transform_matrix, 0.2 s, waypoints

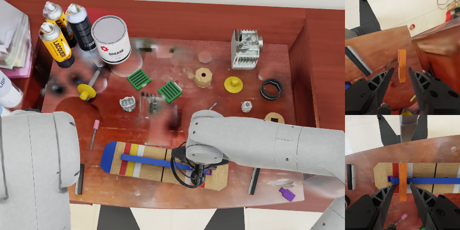R 314 -72 73, -1 0 -100, 10 99 -1, 39. L 322 369 64, 9 20 -98, 39 89 22, 41. Camera 103 -12 972, 38 2 -93, 6 -100 0
right matrix: -0.995 0.104 -0.005 0.314 0.104 0.995 -0.005 -0.072 0.005 -0.005 -1.000 0.073; gripper: 0.039
left matrix: -0.915 0.394 0.094 0.322 0.405 0.892 0.201 0.369 -0.004 0.222 -0.975 0.064; gripper: 0.041

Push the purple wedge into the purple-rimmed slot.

right matrix: -0.995 0.105 -0.003 0.314 0.105 0.995 0.003 -0.072 0.003 0.002 -1.000 0.087; gripper: 0.040
left matrix: -0.918 0.382 0.104 0.322 0.395 0.896 0.201 0.369 -0.016 0.226 -0.974 0.063; gripper: 0.042
